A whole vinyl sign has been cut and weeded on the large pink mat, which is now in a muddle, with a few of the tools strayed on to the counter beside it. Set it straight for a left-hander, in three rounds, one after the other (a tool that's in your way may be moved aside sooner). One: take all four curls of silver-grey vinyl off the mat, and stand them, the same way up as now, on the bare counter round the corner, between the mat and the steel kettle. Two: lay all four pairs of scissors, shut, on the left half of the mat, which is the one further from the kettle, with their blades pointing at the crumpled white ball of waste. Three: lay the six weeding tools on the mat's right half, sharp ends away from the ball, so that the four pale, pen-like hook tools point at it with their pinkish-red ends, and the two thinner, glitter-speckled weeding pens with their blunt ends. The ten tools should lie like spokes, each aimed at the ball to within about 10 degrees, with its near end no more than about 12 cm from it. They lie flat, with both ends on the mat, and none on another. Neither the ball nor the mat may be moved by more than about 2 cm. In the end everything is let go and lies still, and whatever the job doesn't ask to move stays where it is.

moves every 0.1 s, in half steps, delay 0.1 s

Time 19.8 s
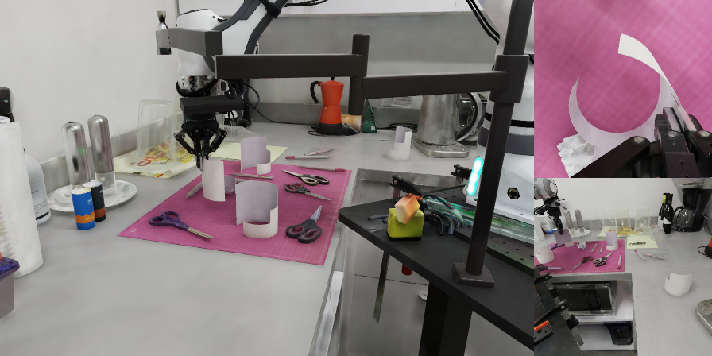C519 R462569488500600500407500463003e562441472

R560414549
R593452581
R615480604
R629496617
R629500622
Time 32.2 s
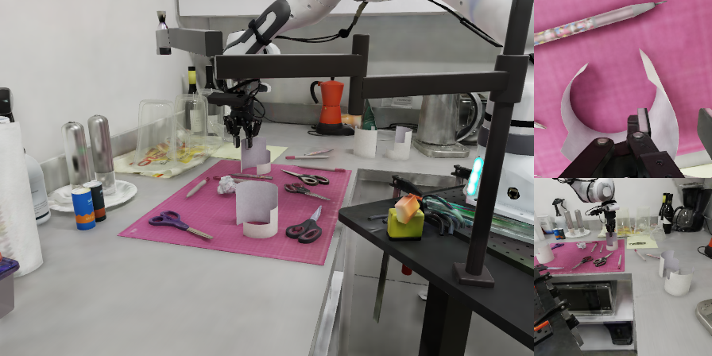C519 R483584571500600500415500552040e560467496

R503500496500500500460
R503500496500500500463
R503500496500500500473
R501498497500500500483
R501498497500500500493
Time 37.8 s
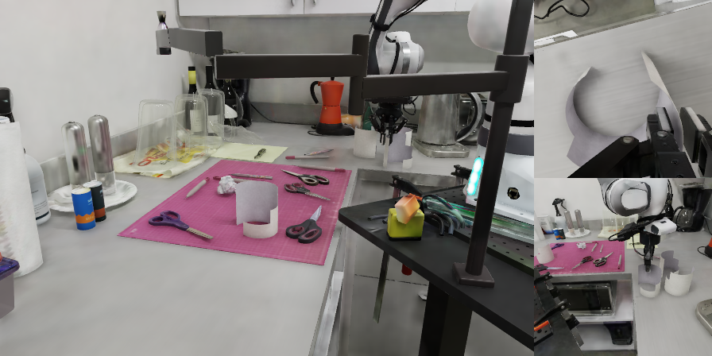C519 R601584584500600500414500552023e604436502

R499448494500500500508
R498422492
R481410467499492498500
R466406441498484496500
R440430400498472496500
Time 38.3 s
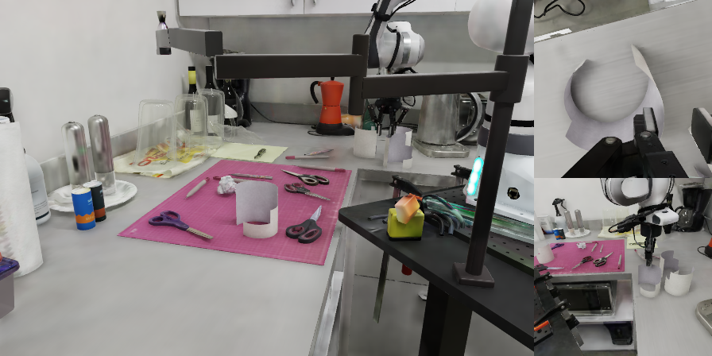C519 R598574584498600501413498550032e604431497

R421454371498464496500
R410476353498458496508
R404486349500456496508
R404490349503454496506
R404490353504454498500
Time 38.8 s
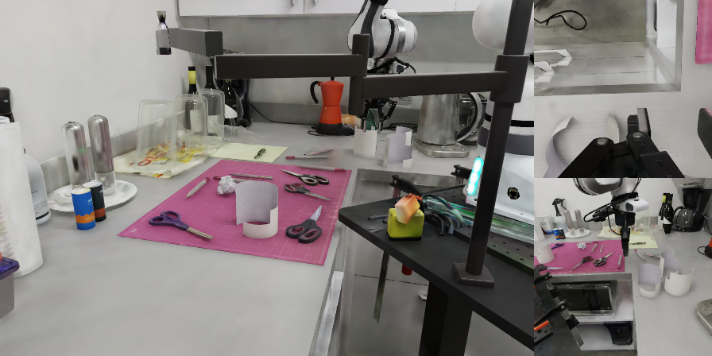C519 R579570561500600498404500527040e602422484

R405488357504454500500
R406486359504454500500
R405486362504454500500
R406486363506454499500
R404488364506454499500
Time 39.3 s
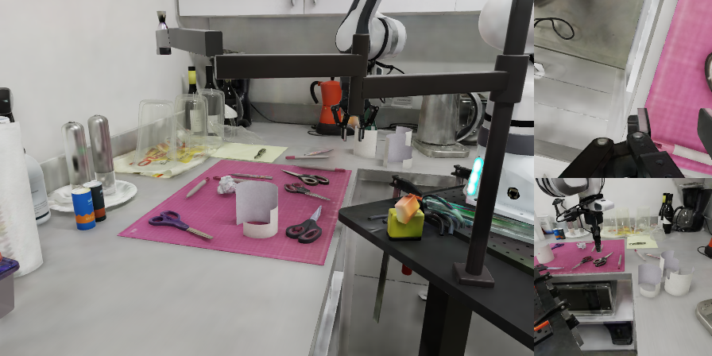C519 R559569534500600497400500496040e600418473

R403488365506456499500
R404490367504458500500
R402490368504458500500
R401492370505458502500
R401492370505458502500
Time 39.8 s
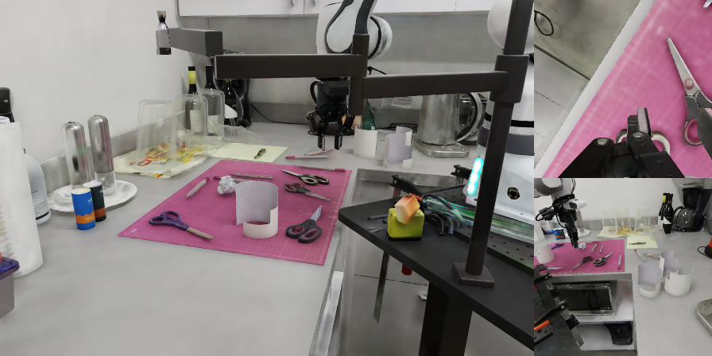C519 R538569508500600497406499466040e596416465

R399494371505458502500
R400494373504458500500
R395496376504458500500
R391498377504458500500
R394504383504460498500
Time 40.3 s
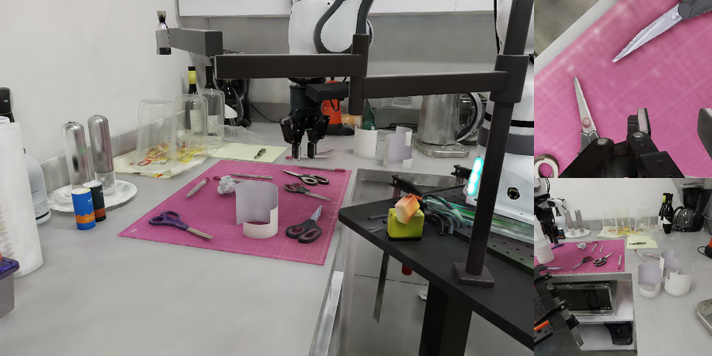C519 R519567482499600499420498440040e591416459

R398508387503464496500
R418510415503472496500
R438512441501480497500
R462512472503490496500
R480510492
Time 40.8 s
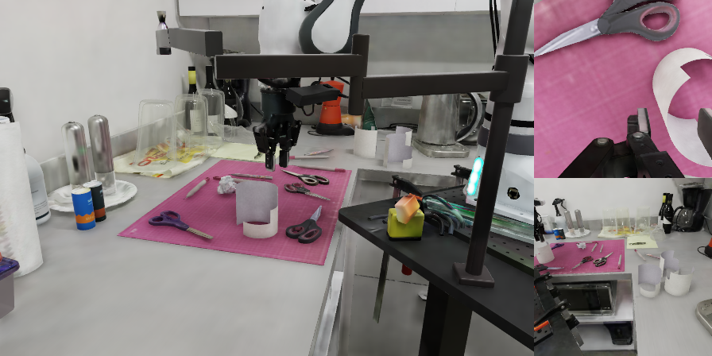C519 R505567465498600499433498426040e585418457

R489508501
R494506501
R494504501
R494504501
R494504501
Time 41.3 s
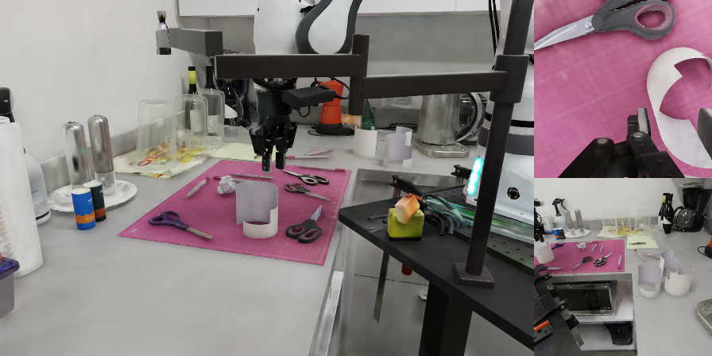C519 R504568465499600499434499425040e584419458

R496504500
hold
hold
hold
hold
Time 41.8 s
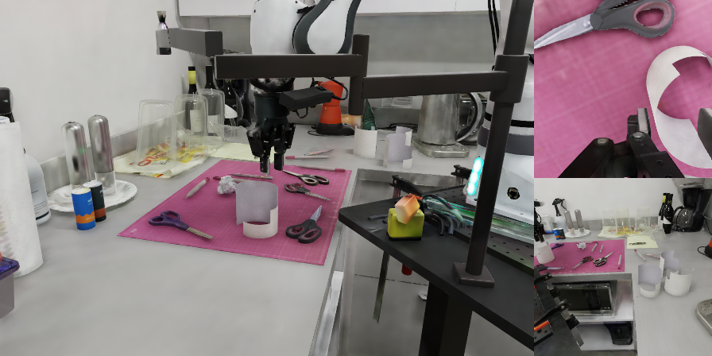C519 R503568465500600500433500426040e583420458

hold
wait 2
R499504507
R497510517
R495532518
R495554516
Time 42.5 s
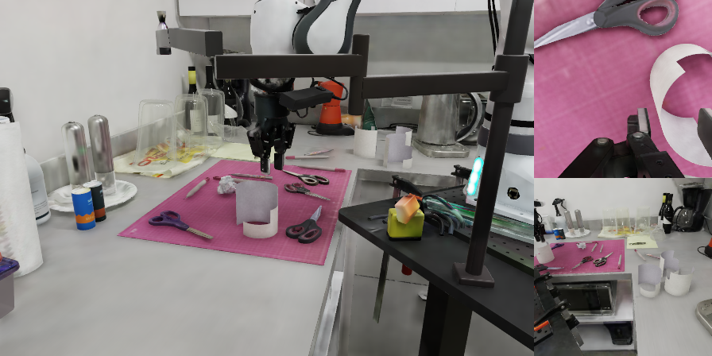C519 R504569467501600501433501426040e581421459

R493574508
R489584501
R489574496
R487558495
R487534495
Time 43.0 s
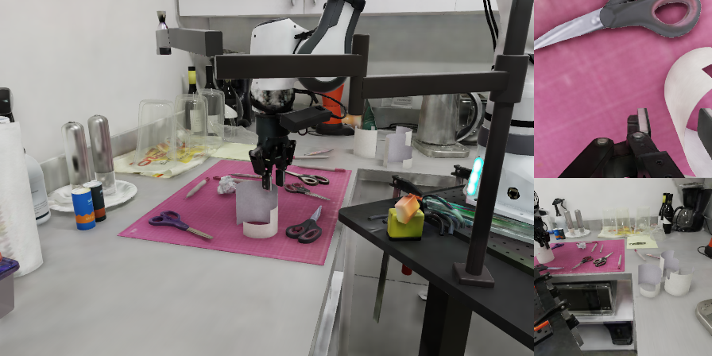C519 R505581468502600501433502425040e574426462

R486516498
R487504497
R490500498
R492500497
R495500498
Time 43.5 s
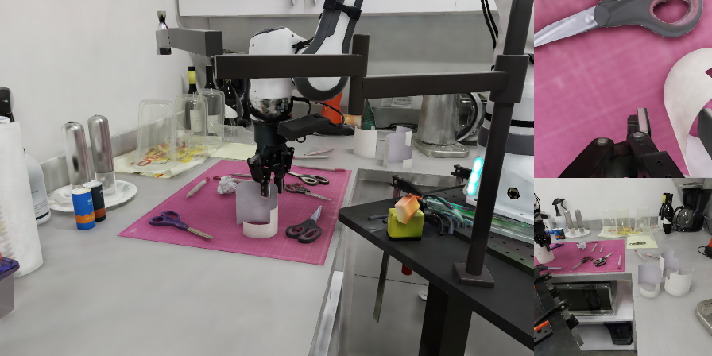C519 R503583468502600500433502426040e572428463

R496502497
hold
hold
hold
hold
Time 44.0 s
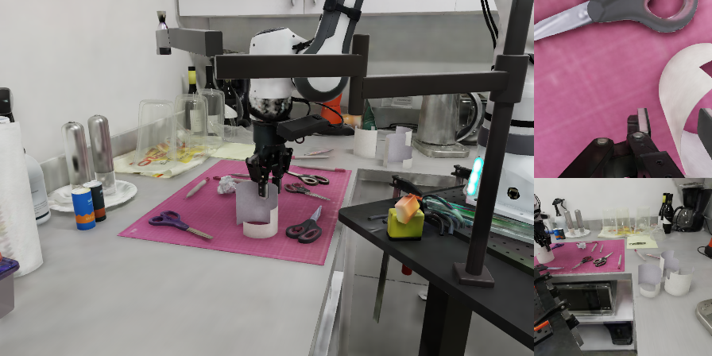C519 R502583468500600500433500426040e571428463

hold
hold
hold
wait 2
R501496502500500500460
R501498502500500500460
